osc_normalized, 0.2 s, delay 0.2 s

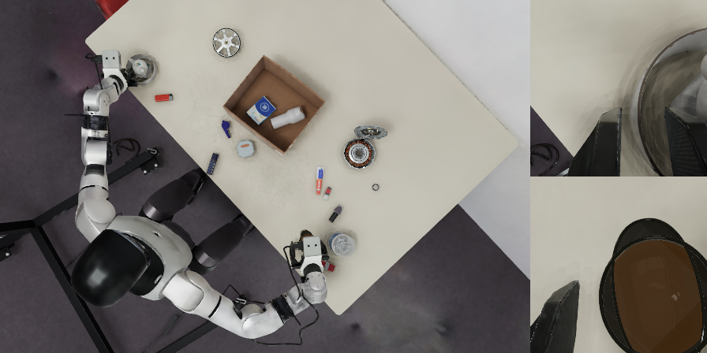R 251 -333 33, 45 45 -77, 67 -74 -3, 76. L 346 416 28, 53 33 -78, 58 -81 6, 22. Camera 295 -150 1186, 4 3 -100, 60 -80 0

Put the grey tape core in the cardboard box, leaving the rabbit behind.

[0.003, 0.001, 0.002, 0.000, 0.000, 0.000, -0.84, -0.004, -0.001, 0.001, 0.000, 0.000, 0.000, 0.49]
